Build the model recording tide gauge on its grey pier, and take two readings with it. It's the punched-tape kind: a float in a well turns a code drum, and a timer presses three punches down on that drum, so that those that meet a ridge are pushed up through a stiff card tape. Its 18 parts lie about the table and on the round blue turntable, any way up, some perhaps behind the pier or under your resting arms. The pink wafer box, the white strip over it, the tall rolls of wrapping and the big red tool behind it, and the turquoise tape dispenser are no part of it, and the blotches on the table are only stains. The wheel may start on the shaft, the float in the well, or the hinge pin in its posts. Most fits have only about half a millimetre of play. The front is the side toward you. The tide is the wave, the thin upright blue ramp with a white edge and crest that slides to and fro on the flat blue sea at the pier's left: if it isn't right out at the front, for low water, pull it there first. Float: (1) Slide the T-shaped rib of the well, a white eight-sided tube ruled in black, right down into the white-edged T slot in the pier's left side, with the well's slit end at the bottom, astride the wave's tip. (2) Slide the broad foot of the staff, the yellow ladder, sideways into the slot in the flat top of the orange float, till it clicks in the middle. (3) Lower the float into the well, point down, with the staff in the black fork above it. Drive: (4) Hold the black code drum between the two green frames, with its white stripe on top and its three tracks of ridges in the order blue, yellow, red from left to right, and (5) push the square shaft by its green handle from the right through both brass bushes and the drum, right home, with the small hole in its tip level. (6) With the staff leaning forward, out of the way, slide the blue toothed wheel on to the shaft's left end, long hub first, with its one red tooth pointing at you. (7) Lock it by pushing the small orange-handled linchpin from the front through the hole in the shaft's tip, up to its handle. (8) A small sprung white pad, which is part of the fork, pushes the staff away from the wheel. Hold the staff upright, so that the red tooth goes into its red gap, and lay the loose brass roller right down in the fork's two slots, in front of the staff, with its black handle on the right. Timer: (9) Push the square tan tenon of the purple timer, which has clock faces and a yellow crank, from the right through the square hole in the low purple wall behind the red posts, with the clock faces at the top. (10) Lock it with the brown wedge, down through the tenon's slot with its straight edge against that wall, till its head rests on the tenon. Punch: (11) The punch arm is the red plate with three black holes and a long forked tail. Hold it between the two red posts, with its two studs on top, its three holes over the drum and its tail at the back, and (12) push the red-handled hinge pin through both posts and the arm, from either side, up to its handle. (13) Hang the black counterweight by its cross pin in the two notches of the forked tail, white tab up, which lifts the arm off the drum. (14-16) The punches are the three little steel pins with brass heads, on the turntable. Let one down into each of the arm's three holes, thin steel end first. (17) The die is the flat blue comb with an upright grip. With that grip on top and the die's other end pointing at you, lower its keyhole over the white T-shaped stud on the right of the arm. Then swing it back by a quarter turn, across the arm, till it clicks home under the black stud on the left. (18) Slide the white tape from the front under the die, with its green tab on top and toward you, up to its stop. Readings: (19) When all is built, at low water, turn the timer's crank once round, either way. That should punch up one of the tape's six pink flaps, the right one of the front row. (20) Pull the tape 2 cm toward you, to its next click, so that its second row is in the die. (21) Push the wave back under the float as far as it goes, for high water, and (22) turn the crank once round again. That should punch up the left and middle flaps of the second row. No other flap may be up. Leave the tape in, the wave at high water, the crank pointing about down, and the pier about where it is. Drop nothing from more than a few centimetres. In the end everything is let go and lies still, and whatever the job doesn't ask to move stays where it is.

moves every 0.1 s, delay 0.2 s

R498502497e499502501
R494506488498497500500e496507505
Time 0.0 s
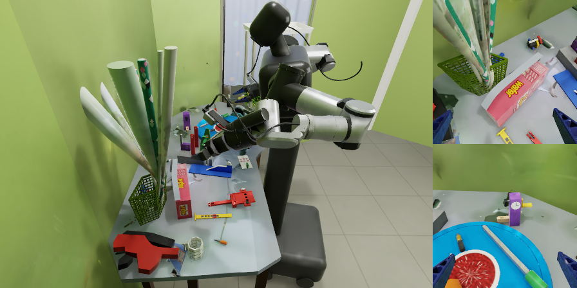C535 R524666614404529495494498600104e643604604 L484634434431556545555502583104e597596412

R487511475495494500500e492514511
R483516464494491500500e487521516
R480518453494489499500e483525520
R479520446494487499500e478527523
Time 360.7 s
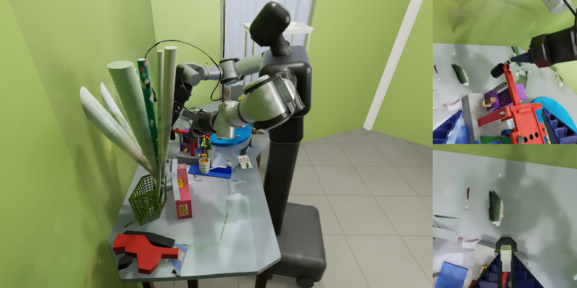C535 R439673541458591494487501599010e515615584 L466650502440544567536441572082e531577408

R502500500500508500491
R502500500500508500490e498494499
R502500500500508500490e497492498
R503500500500508500490
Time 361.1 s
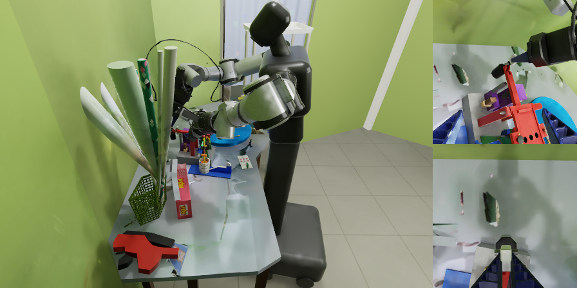C535 R440673541458591499500501600010e514614583 L466650502440544567536441572082e531577408

R504501500500509499490
R503500500501508500490
R502500501501509500490
R503500501500505500490
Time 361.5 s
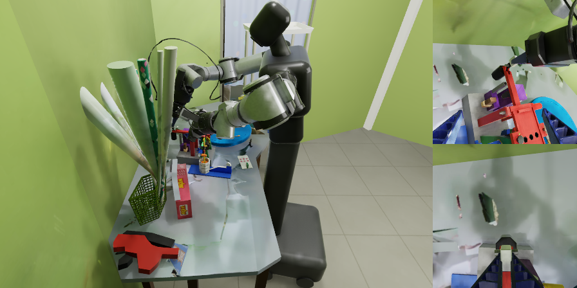C535 R441673541459591504513501599010e514613582 L466650502440544567536441572082e531577408

R503500500e498494505
R502501501e498492506
R500500501
R501501501
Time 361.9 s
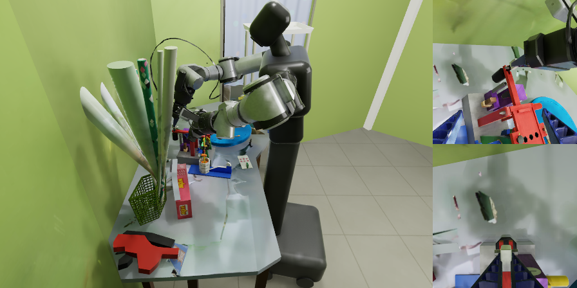C535 R442673541459591506517501598010e514612581 L466650502440544567536441572082e531577408

R501503501
R500505501
R499504501
R500504501
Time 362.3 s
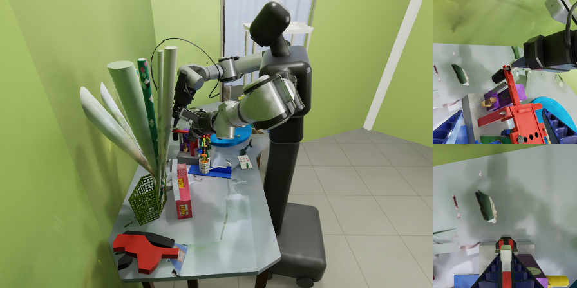C535 R443674541459591506517501599010e513611582 L466650502440544567536441572082e531577408

R500505501e499496502
R500504501e499494502
R499502502
R499503501
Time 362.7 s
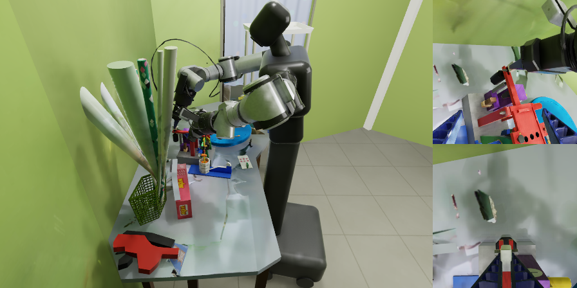C535 R443676541459591506517501599010e513611582 L466650502440544567536441572082e531577408

R500503501
R500505501
R500506501
R500505501
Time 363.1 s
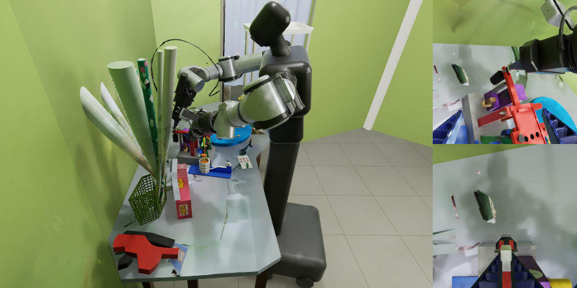C535 R443677541459591506517501599010e513611583 L466650502440544567536441572082e531577408

R500504501
R500505501
R500505501e499496501
R500505501e499495501
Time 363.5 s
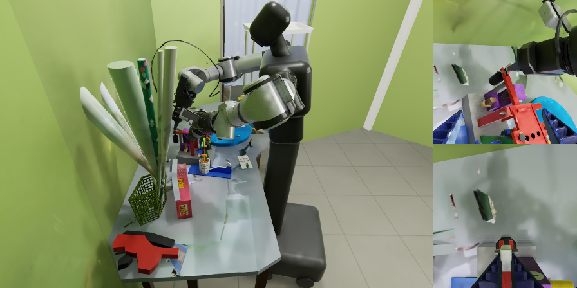C535 R443678541459591506517501599010e513611583 L466650502440544567536441572082e531577408

R499503501
R500504501
R500503501
R500500500
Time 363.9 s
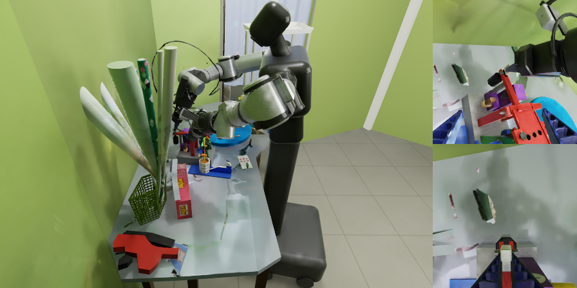C535 R443680541459591506517501599010e513610583 L466650502440544567536441572082e531577408

hold
hold
hold
hold
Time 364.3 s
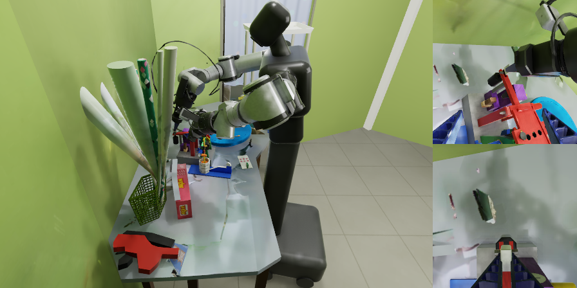C535 R443680541459591506517501599010e513610583 L466650502440544567536441572082e531577408

R500501500500500500514
R500500500500500500514
R500500500500500500511
hold
hold
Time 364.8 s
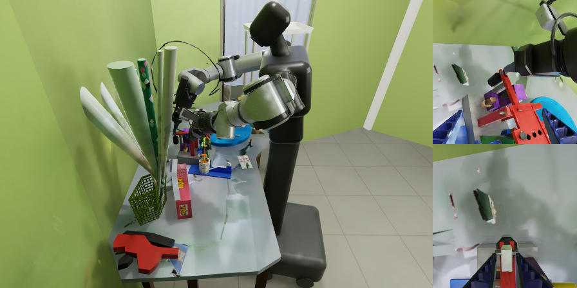C535 R443680541459591506517501599023e513610583 L466650502440544567536441572082e531577408

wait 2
R504491500
R508483500
R501472502
R493467506
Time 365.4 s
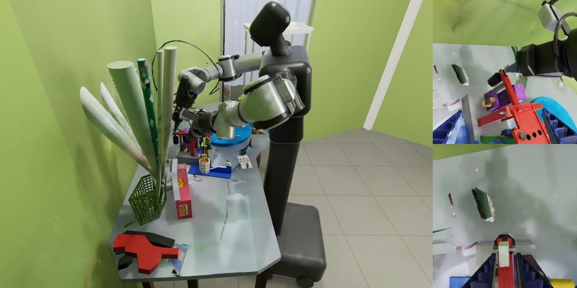C535 R445677541459591507518501598023e513608583 L466650502440544567536441572082e531577408

R479466513
R470468518
R471472518500501501507
R476476514499501501507
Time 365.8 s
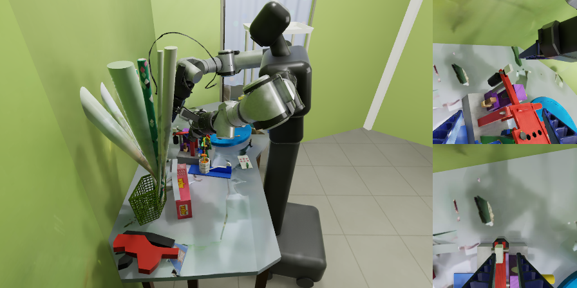C535 R436662547459591506516500599024e512601583 L466650502440544567536441572082e531577408

R487488508
R496496503
hold
hold
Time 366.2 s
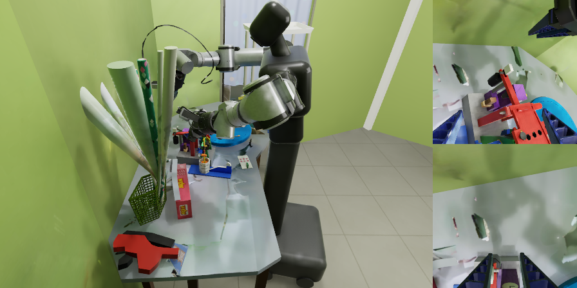C535 R432658550458591506517501599029e511597581 L466650502440544567536441572082e531577408

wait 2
R502503500499501499500e500501500
R507511504496504497500e501506508
R514521510492509495500e503513521
R522530517488513494500e507520534
R531536520486516492500e512525543
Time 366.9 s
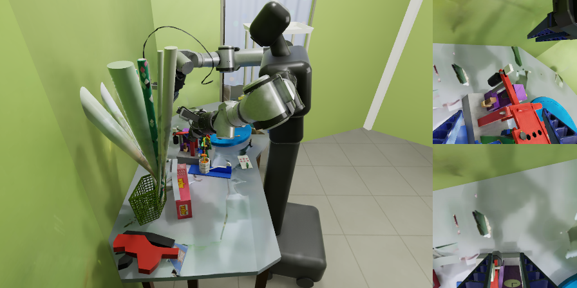C535 R436664552463593502527509596029e513602588 L466650502440544567536441572082e531577408

R542540522486518489500e518528546
R551541523486520488500e524529549
R561540525486522486500e532528551
R570538524488522485500e538526550
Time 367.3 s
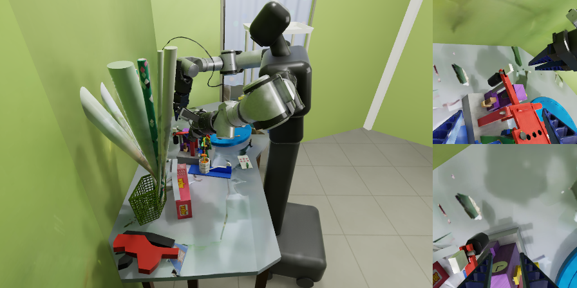C535 R451678560475596492552521583029e519610604 L466650502440544567536441572082e531577408

R575533521490521484500e542521546
R578527518492519483500e544516541
R576520515494518484500e543511535
R571514511496516485500e540506529
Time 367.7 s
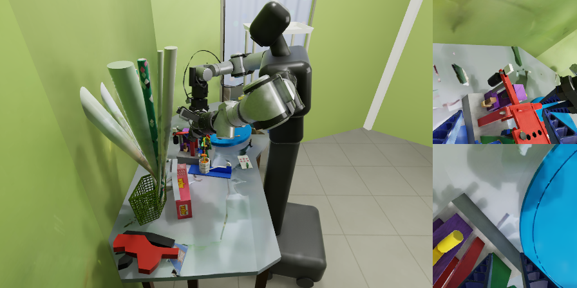C535 R485692570496598481583514554029e537619624 L466650502440544567536441572082e531577408

R562509508497512487500e534502523
R547505505498508491500e526500516
R528502502499505495500e516499509
R511501500e506500503
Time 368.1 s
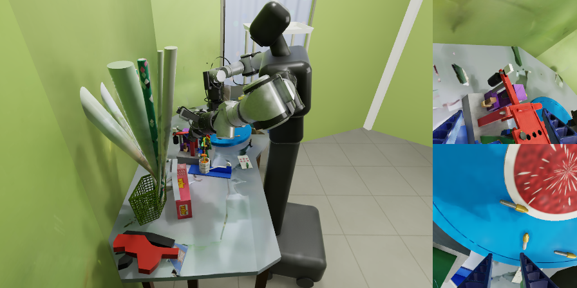C535 R507696573508597477592502540029e548621632 L466650502440544567536441572082e531577408

hold
hold
hold
hold
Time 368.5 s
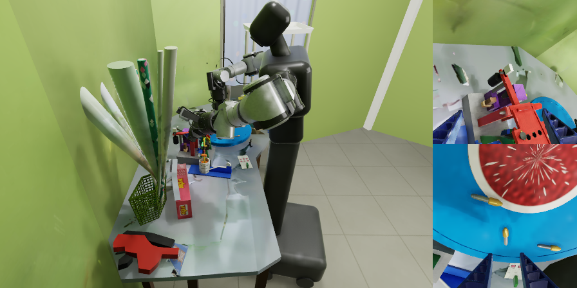C535 R510696573510597476592500539029e551621634 L466650502440544567536441572082e531577408

R500502500501500500500
R500503499502500500500
R501504498502500501500
R501504498
R502504497502500500500
R502504498
